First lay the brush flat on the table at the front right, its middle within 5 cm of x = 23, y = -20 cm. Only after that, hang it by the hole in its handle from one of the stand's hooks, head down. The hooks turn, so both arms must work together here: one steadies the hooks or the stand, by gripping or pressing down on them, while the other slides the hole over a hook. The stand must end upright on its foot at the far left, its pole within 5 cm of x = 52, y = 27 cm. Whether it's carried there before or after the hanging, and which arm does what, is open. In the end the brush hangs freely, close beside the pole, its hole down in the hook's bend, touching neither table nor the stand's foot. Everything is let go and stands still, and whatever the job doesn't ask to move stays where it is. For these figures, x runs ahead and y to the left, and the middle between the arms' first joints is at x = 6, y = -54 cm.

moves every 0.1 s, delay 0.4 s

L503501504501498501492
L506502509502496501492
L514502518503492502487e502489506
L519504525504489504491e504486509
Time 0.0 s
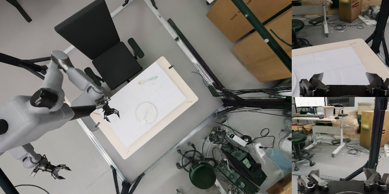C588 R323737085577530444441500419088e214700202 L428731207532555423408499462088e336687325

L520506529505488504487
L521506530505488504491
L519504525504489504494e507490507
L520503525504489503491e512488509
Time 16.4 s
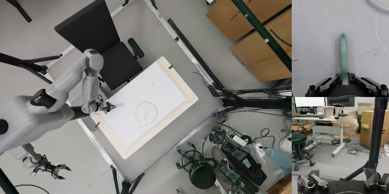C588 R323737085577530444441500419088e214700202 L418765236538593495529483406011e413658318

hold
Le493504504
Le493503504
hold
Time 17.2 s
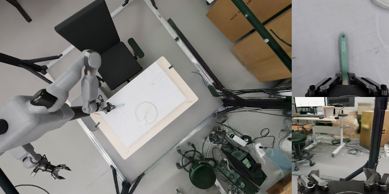C588 R323737085577530444441500419088e214700202 L418768236538593495529483406011e405666322

R505500504501499500500 L503495501500500500518e485504508
R509500509 L506491502500500500505e482502511
R519499518502496500500 L511483503499500499500
R526500525503495500500 L516478504499501498500
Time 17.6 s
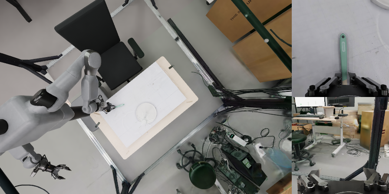C588 R323737085577530444441500419088e214700202 L418768236538592495529483406020e404666323

R520499519502496500500 L513483502
R520498518502496499500 L515485502499502497500e485494510
R524500522503496499500 L519484502499503496500e479493512
R528499526504495500500 L523481504498503496500
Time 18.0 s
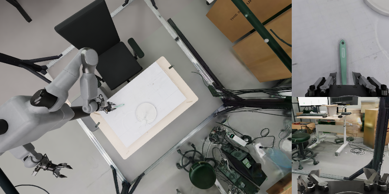C588 R328737090579532447444502417088e214701202 L421764237538592495529483406031e400665326

R518498516502497500500 L515487502499502497500
R518497516502497499500 L517489503499502496500
R523500522503496500500 L523488502498505495500
R528498526503495499500 L529486505498505493500
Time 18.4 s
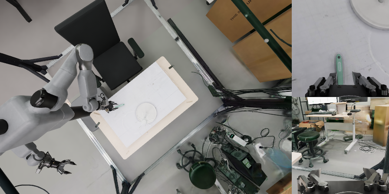C588 R337738099582534453448506414088e215701201 L428757238542590492524481405031e395661330

R518497516502496499500 L519491505500502495500
R518499516502497500500 L517491504500502496500
R524500522503496500500 L522488502498505494500
R529498528504495499500 L528486504498505493500
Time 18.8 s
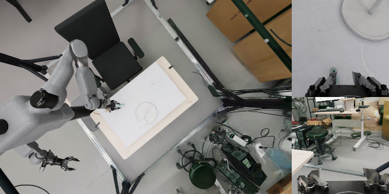C588 R345738107584535459453509412088e216703200 L437752239547587487517477404031e387659333

R517498516502497499500 L517493505500502496500
R518498516502496499500 L515491503499503495506
R523499521503495500500 L516488502498505494506
R528498526503495500500 L519487505499505493500
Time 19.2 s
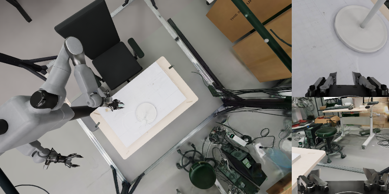C588 R353738115586537465458513410088e218705198 L445748239553583483509474404031e382657335

R518498516502497499500 L512492503499503495500
R517498518502496499492e501502488 L508492503499503495500
R521500524502495500492e502503483 L509489501499505494500
R525500529502494500494 L511488502499506493500
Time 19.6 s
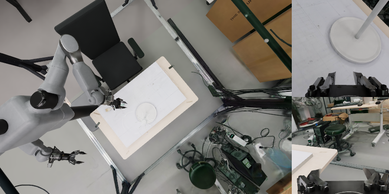C588 R362738123588538472463517409088e221708196 L452743240558578478501472404036e376655337

R516499518502496500500 L507492502499503495500
R514499518501495500492 L506493503499503496508
R518499526501493500492e503503483 L508488500498506494507
R521500532501491500494e504503479 L510487503498506492505
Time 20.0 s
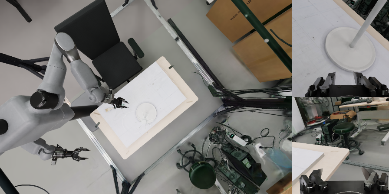C588 R370738132590539478469520407081e223710192 L456739240563572472492471405037e371653338

R512501520500494500500 L505493504499503495500
R510502520500494501491 L505493503499503496500
R513503528500492501492 L508488500499505493500
R517501533500490501494e506503478 L510488503499506492500
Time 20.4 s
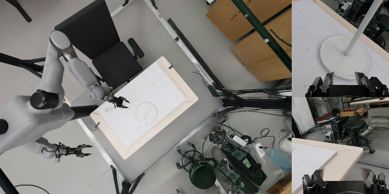C588 R377737141591539486477522405074e225712188 L460734240567566466482470406043e366651339

R510502521500494501500e503500478 L506493502499503496500
R510501520499494501491 L507493504499503496508
R514502529499491501492 L508488500498505493508
R517502533500489500494 L510487504498505492505e488501500
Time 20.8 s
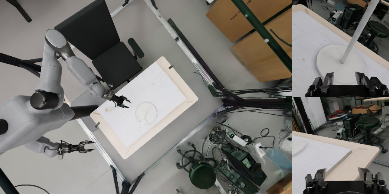C588 R382738152592540496487522403066e227714183 L462730240570559460473470409044e362649339

R511502520500494500500 L506493503499503495500
R511502520500494501491e509503482 L508492503499503495500
R514502528500492501491e514504477 L508488499498506493500
R516502532499490501494 L511486503498506492500
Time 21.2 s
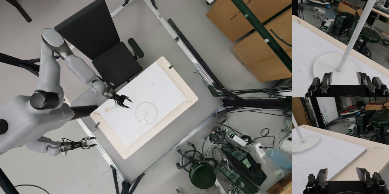C588 R387738162591541506498521402058e230715175 L465726241572552454464471411051e359648339

R510503521499494501500 L507493504499503496500
R511501520500494500492 L507492503499503495508
R514503528500491501492e519505482 L508488500499505493508
R517502533500490501494e525506478 L511487503499506492506
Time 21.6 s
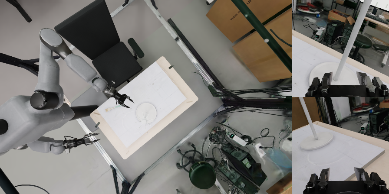C588 R393739173590541516508521402050e235717169 L468721240572544447455472415051e356648339

R511501520499494500500 L507491502499504495500
R510502521499494501495 L508492502499503495500
R514504528499492501500 L508487499498505493500
R517502533499491501500e529505483 L511486501498506492500
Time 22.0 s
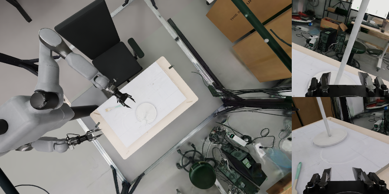C588 R398739183587542526519520404043e242720164 L471717241572537441447475419058e356648339

R510504519500495501500e519500482 L508491502499504495500
R509505519498495501500 L508491502499503495507
R511510527496494503500 L508487499498505493507
R515508534496494503500 L510486500498506492505
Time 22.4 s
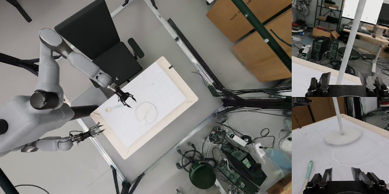C588 R403740194583543534528520406038e251722160 L474713241571530436439479424059e356649339

R509505520498497501500 L508492501499504495500
R507509519496497502500 L508491502499504495500e502510499
R509514526494497504500 L508487500498506493500e504512499
R511515533493496504500 L512485502497505491500
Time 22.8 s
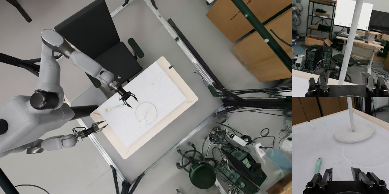C588 R407742204579547539535517408038e260723155 L476709241568522430432483429065e357651339

R506510520495497502500 L508491501499503495500
R506511520495497502500e534490483 L507492498499503496500
R509515525493498504500e548486481 L508487495498506494500
R511514530492497504500 L511485495498506493500
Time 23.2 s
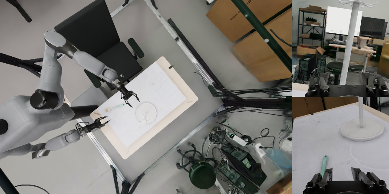C588 R411746214576552539538513408038e273721147 L479704241564514425426488434065e359654339

R507511519495498502500 L509489498499503495500
R505510515496498502500 L507490496499502496500
R505511514496499503500e530491497 L506490494499503496500
R506507516496498502500e530490498 L506490493499503496500
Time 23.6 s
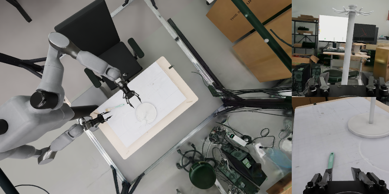C588 R415750224572558537540507409038e289717140 L482700240560508420421492440065e363656338

R505507511496499501500 L505492495499502496500
R504506509 L503494496499502497500
R501506507499499501500e518490496 L502496497
R501505505498499501500e521485491 L502497496500501499500
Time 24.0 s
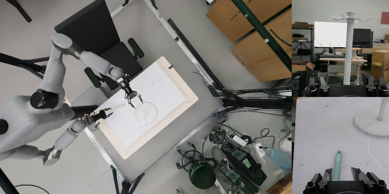C588 R417754231570563535542504409038e301714139 L485696238557504418418496443065e367658338

R504502503497499501500 L503496496499501499500
R502503507 L503495496499502498500
R502504505499500501500e518488496 L502495496
R501505505e522484493 L502497496
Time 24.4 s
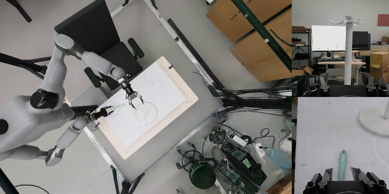C588 R418756234568565534543502410038e308712140 L486694237555501417417499445065e369659337

R503501502 L501497497
L501497498
L500498498
L500499498
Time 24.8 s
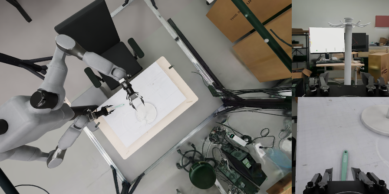C588 R419757236567566533543501410038e314708139 L487693236554500416416500446065e370659337

L500499498
L500499498
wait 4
R502506500 L501500495500497500500
R504511500 L502500490500494500500
R505517500e512491498 L500500480500490500494
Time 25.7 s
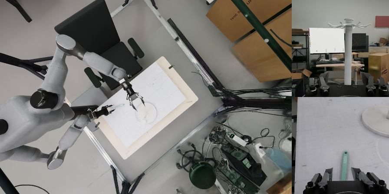C588 R419758237567566533543500410038e317706138 L487692235554500416416500446065e371659337

R505520500e513490499 L501500474500486500494
R504517497 L501499471499491500478
R501513498 L503498474499496500481
R500507501 L508499482500497500488
R499506501 L506500486500498500500
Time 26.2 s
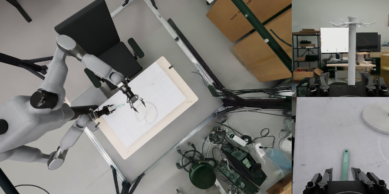C588 R421762237567566533543501410038e319705138 L490692231565500424424500435062e371660337

R500504501e505496499 L503500492
R500503501e506495499 L503501494
R500502500 L505500494
R500502500 L506500495
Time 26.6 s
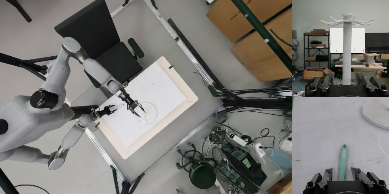C588 R421767237567566532543500410038e320704138 L493692223571500430430500429043e377662335

R500502500 L506501497e505506497
R500502500 L506502497e504506498
R499503500 L506501497
R499503500 L505501497
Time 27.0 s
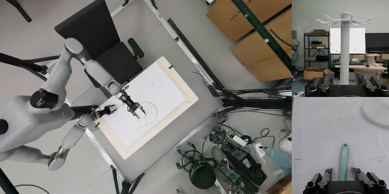C588 R421768237567566533543500410038e321703137 L494692220571499430430500429043e380663334

R499503500 L503501499
R499503500
R498503500 L501501501
R498503500 L501501501
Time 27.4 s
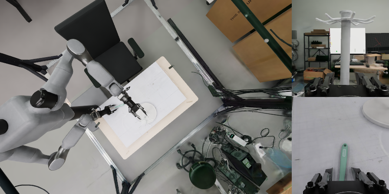C588 R422768237568566533543500410038e322703138 L496692218571499430430500429043e382664334

R498503500
R498503500
R498503500
R498503500
R498503500499500501462 L500500500500500499460
R498503500499500501462 L500500500500500499460
R498503501500499501473 L500500500500500500470
R499502499500500500488 L501499501500500500482
R499502498499500500488 L501499501500500500482
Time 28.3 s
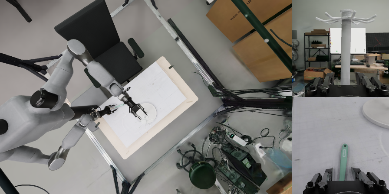C588 R422768237568566532543500410032e322703138 L496692218571499430430500429037e383665333

R499502498499500500488 L500499501500499500482
R500495497500500499490 L500497501
R501489497501500498490 L500495500
R503476495503500494490 L498490499500501500490
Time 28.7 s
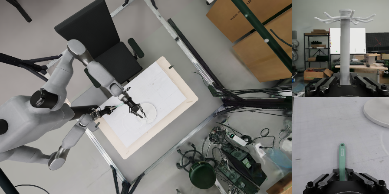C588 R422768238567566533544500410012e322703138 L496692218571499430430500429019e383665333

R505464494505500490490 L496486497
R504461488506499487490 L491483494499504499490
R503461486507499486490 L487481491498506498490
R501475489505499490490e475505490 L491485494499504498490
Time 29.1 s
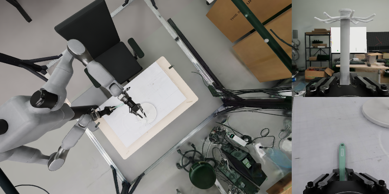C588 R421767236569565533544500410012e320702136 L497692218572501430430500428019e382664334

R500476489506499489490e470507491 L487489492499505498490
R500470483508499486490 L480490488499508499490
R501479485505500490490 L484490490499506499490
R501478486505499490490 L484491491499506498490
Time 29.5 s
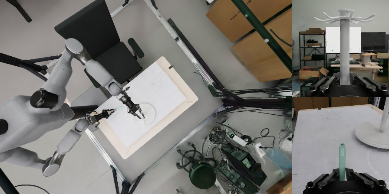C588 R423754231578549538544500410012e313700129 L493689216568501427427500432019e380663334

R500470484508498485490 L477492488499509498490
R501482483504500490490e478504496 L483493490499507499490
R501484485504500491490e479506500 L483492490499506499490
R501471482508499486490 L478492487499509498490
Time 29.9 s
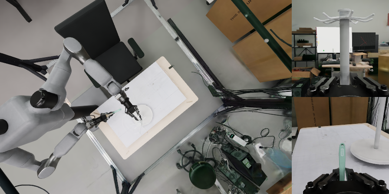C588 R423745226584533543545501411012e303701125 L487688213562501421421500438019e379662335

R502482481505500490490 L482493489498507498490e497504500
R502481483504501491490 L484492491498506499490e497504500
R501470482506500487490 L478493488499508499490
R502479483504500490490 L482493489499507499490
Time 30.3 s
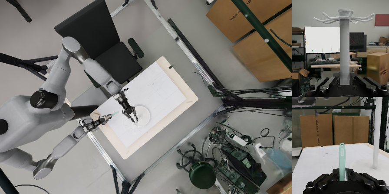C588 R423735220587514547547501412012e295701123 L479688209553501415415500447019e378662335

R502479484504501491490e490505503 L484493490499506498490
R501469483505502489490e488506504 L482493489499507498490
R502471481504503491490 L481494489499507499490
R501469483504503491490 L481493489499507499490
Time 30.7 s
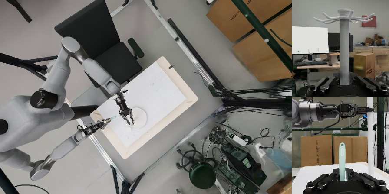C588 R423727213588497548548501412012e290701122 L472688205544501410410499456019e377662336

R500464484504503490490 L481493489498508499490
R500463483504504491490e487508506 L481492489498508499490
R500475490503503494490e489509508 L489494493499504499490
R499475490503503494490 L490496494499504499490
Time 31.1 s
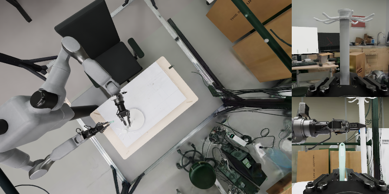C588 R423717206588483545545500411012e286703122 L465688202536501407407500464019e378661336

R500467486503503492490 L486497492499506499490
R500460482504504490490 L484498491499506499490
R500473489503502494490e491510510 L491497494499503499490
R501474491502502495490e491513513 L491499494499503499490
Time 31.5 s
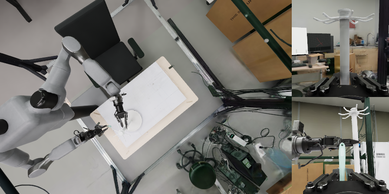C588 R423707201588472540541500409012e283705124 L459687199528500404404500472019e379660335

R502468488503503493490 L489501494499504499490
R503464489503503492490 L490502494499504499490e503505498
R503474494502502495490 L495499496e501506499
R503477497501501496490e499509511 L497498497
